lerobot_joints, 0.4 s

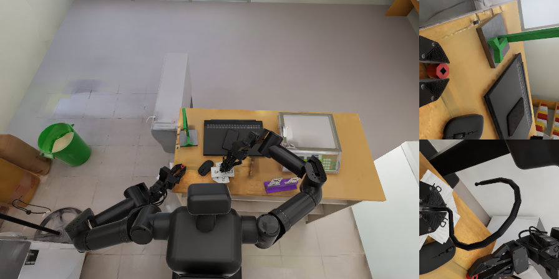R joints 97 -125 -90 -101 -43 -4 80, 329 -72 100, -51 60 -62, 76 64 0, 5. L joints 39 70 0 -145 54 14 23, 367 158 18, 77 -44 -47, -49 -87 0, 22. Camera -115 -23 1255, 48 2 -88, 4 -100 0
{"right_j1.pos": 97.3, "right_j2.pos": -125.3, "right_j3.pos": -89.9, "right_j4.pos": -100.8, "right_j5.pos": -43.4, "right_j6.pos": -4.0, "right_j7.pos": 79.6, "right_grip.pos": 5, "left_j1.pos": 38.9, "left_j2.pos": 70.2, "left_j3.pos": 0.0, "left_j4.pos": -145.3, "left_j5.pos": 53.9, "left_j6.pos": 13.6, "left_j7.pos": 22.6, "left_grip.pos": 21}

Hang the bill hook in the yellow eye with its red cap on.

{"right_j1.pos": 97.3, "right_j2.pos": -125.3, "right_j3.pos": -89.7, "right_j4.pos": -101.2, "right_j5.pos": -43.2, "right_j6.pos": -3.7, "right_j7.pos": 79.4, "right_grip.pos": 0, "left_j1.pos": 39.0, "left_j2.pos": 70.2, "left_j3.pos": 0.2, "left_j4.pos": -145.3, "left_j5.pos": 53.6, "left_j6.pos": 13.3, "left_j7.pos": 22.6, "left_grip.pos": 8}
